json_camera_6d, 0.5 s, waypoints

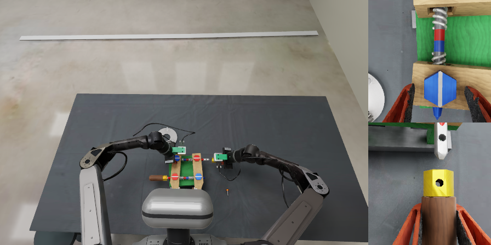R 195 206 1146, -49 27 83, 0 -95 32, 29. L -47 186 1120, 35 46 81, -1 87 -49, 49. Camera 1212, -2 -50 -87
{"right": {"position": [0.195, 0.206, 1.146], "rotation": [-0.869, -0.159, -0.468, 0.003, -0.949, 0.316], "gripper": 0.029}, "left": {"position": [-0.047, 0.186, 1.120], "rotation": [0.936, -0.167, -0.309, -0.007, 0.871, -0.492], "gripper": 0.049}}

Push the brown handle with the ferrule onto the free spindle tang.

{"right": {"position": [0.195, 0.206, 1.146], "rotation": [-0.869, -0.160, -0.468, 0.005, -0.949, 0.316], "gripper": 0.000}, "left": {"position": [-0.046, 0.187, 1.121], "rotation": [0.934, -0.170, -0.314, -0.006, 0.871, -0.491], "gripper": 0.000}}
